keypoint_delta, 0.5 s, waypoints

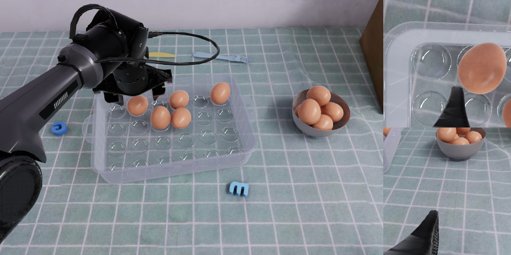R 312 428 128, -13 37 92, 99 4 13, 100. L -121 468 444, -7 94 35, 98 0 20, 61. Camera 543, -1 79 61, 100 2 0

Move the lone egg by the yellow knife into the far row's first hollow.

L492550523492503495502502495
